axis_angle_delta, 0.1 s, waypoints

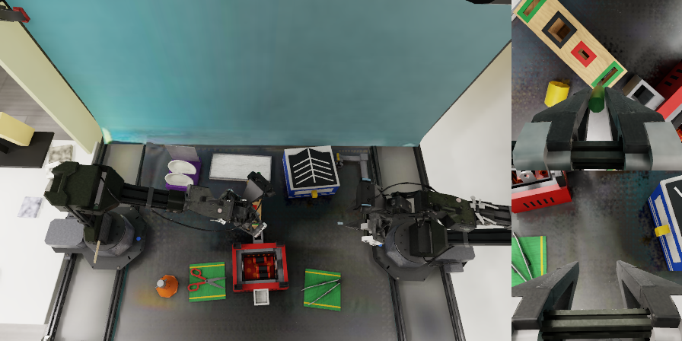R 35 -244 215, 6 57 -82, 99 -12 -1, 35. L 66 32 125, 28 -26 -93, -70 -72 -1, 12. Camera -232 8 1034, 44 1 -90, 4 -100 1

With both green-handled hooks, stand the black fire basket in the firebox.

right position: 0.0 0.1 0.0; rotation: -0.95 -0.24 0.18 0.2; gripper: 3.6
left position: -0.2 0.0 -1.4; rotation: 0.27 0.11 -0.96 1.0; gripper: 0.0
